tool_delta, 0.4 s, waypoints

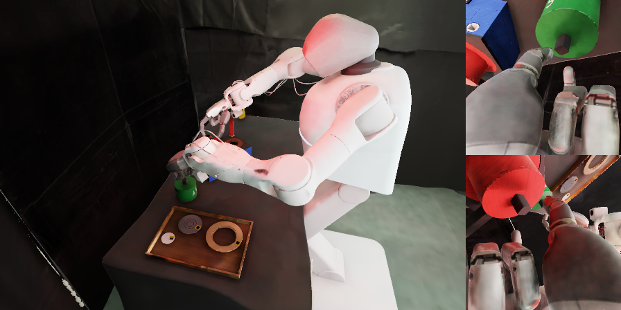R -91 598 1005, -12 87 -49, 97 -1 -26, 57, tips -52 -62 200, -49 -131 201, -24 -78 95, -3 -79 90, 15 -86 80. L -195 672 813, -4 97 25, -100 -4 0, 27, tips -47 77 195, -46 112 195, -26 77 97, -6 78 92, 12 85 81. Camera 784, 0 58 82, 100 0 0

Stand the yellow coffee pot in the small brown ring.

R499500493500500500503t500499500r500500500 L500500500500500500502t500501500i500499500r500500500
